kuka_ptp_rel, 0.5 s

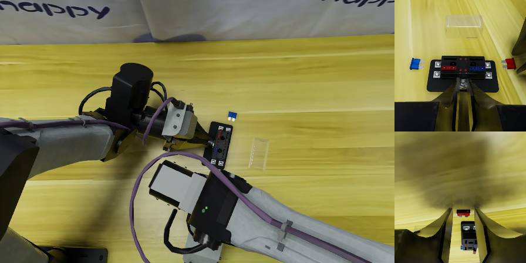R joints 67 108 70 -53 -2 -101, 157 -13 17, -4 0 -100, 21 98 -1, 30. L joints -27 114 44 29 70 39, 257 10 23, -20 -95 -23, -98 20 1, 10. Camera 138 16 605, 23 3 -97, 3 -100 -2

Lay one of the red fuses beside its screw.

R: PTP_REL {A1 -1.64, A2 -4.27, A3 4.52, A4 -7.46, A5 -2.53, A6 1.13}
R: GRIP(30.4)
L: PTP_REL {A1 0.04, A2 0.07, A3 0.33, A4 -0.81, A5 0.24, A6 0.59}
L: GRIP(0.0)
